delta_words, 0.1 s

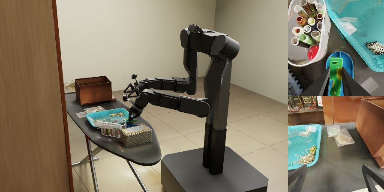R -113 716 2008, -88 36 -30, -32 2 95, 99. L -77 745 1663, -52 85 4, 17 6 98, 21. Camera 823, 0 34 94, 100 0 0

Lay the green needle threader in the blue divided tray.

L right 4 down 17 away 2 tipaway 1 tipright 3 close 4
